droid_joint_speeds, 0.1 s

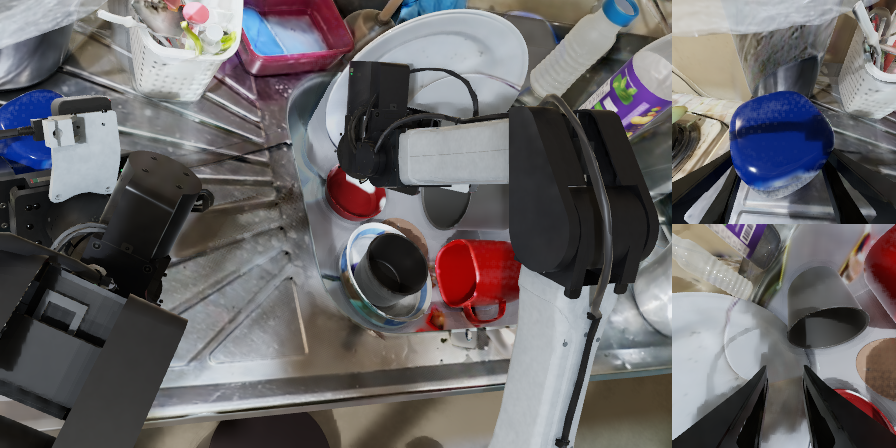R joints 2 134 74 9 57 98, 485 -352 -7, 37 -82 -43, -70 5 -71, 37. L joints -30 100 34 33 -38 -21, 395 126 68, 88 21 -42, 23 -97 -1, 78. Camera 2 203 695, 42 -45 -79, -21 -89 40

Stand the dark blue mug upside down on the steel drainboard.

[0.00, 0.00, 0.00, 0.00, 0.01, 0.02, 0.63, 0.00, 0.00, 0.00, 0.00, 0.00, 0.00, 0.62]
